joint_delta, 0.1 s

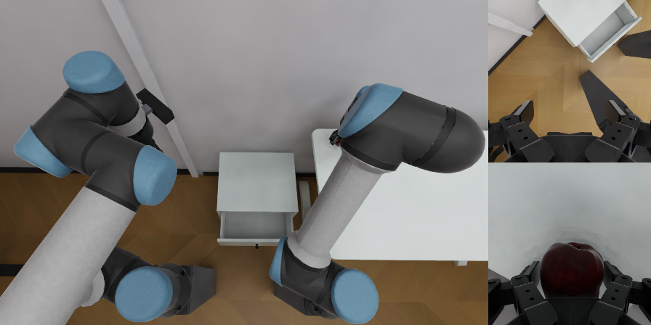R joints -207 -50 104 -144 -90 120, 598 -406 25, 0 0 -100, -54 84 0, 70. L joints -204 -117 117 -88 -91 18, 321 250 401, -2 -1 -100, -67 -74 2, 85. Camera 44 17 983, 41 0 -91, 1 -100 1

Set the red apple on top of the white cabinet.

R501500499501500501459
